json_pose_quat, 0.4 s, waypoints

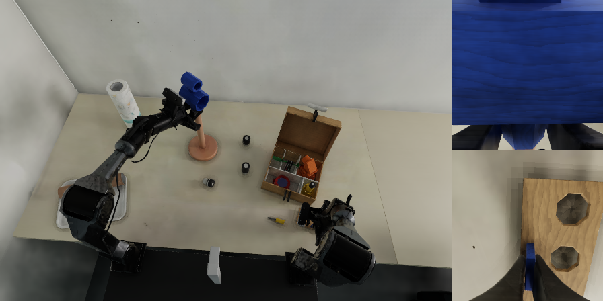R 144 -369 38, 2 0 -100, 96 -29 1, 7. L 462 98 299, 71 -58 -40, -63 -78 1, 36. Camera -97 -41 1021, 48 2 -88, 6 -100 1
{"right": {"position": [0.144, -0.369, 0.038], "rotation": [0.004, 0.803, 0.596, 0.007], "gripper": 0.007}, "left": {"position": [0.462, 0.098, 0.299], "rotation": [0.185, 0.789, -0.276, 0.517], "gripper": 0.036}}

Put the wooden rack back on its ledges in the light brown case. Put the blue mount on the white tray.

{"right": {"position": [0.200, -0.336, 0.151], "rotation": [0.067, 0.780, 0.620, 0.046], "gripper": 0.000}, "left": {"position": [0.462, 0.099, 0.365], "gripper": 0.000}}
